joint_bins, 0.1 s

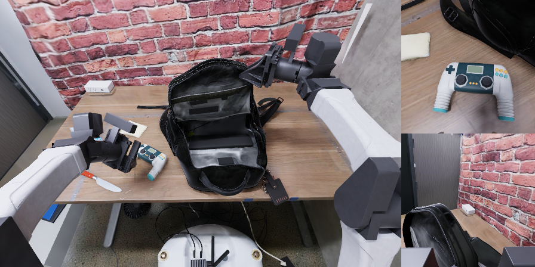R joints -2 123 121 2 -61 -4, 574 -120 334, 51 86 0, 86 -51 7, 22. L joints 7 98 75 -28 17 32, 427 275 106, 62 -22 -75, -46 -88 -12, 60. Camera 51 24 632, 69 -1 -73, -3 -100 -2

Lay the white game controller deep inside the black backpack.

128 128 128 128 128 128 64 126 126 120 136 128 124 205
